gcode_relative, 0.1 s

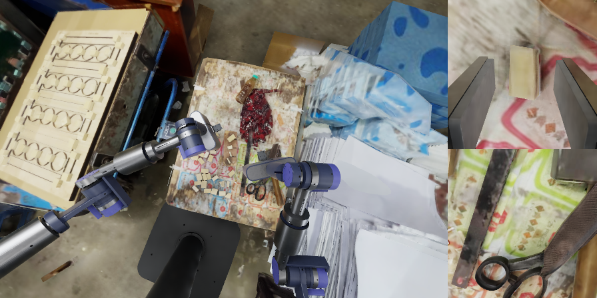R 570 -147 129, 9 7 -99, 57 -82 -1, 90. L 637 78 47, 19 -17 -97, -66 -75 0, 31. Camera 496 -23 816, 12 5 -99, 36 -93 0

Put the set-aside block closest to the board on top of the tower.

T1 G91 G1 X0.0 Y0.0 Z0.0 A0.0 B0.0 C0.0 S90.0
T2 G91 G1 X0.3 Y0.1 Z-6.1 A0.0 B0.0 C0.0 S28.2
